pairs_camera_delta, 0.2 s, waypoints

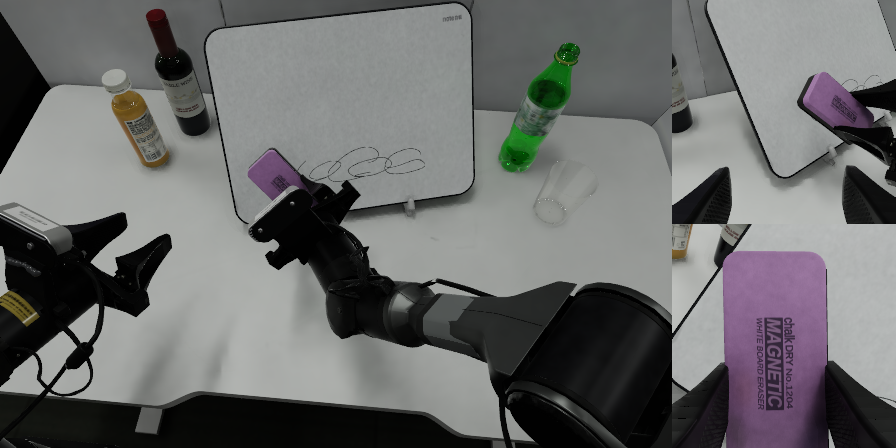R -59 -38 655, -41 -57 71, 74 -66 -11, 46. L -219 12 525, 45 -53 72, 89 38 -27, 57. Camera 685, 0 -52 -86

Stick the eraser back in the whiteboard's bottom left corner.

R: position x=+19 y=+29 z=-61 rotation rx=-5.9 ry=-11.6 rz=+3.1 grip=-45 | L: position x=+53 y=+1 z=-14 rotation rx=-6.5 ry=+13.6 rz=-2.1 grip=+1
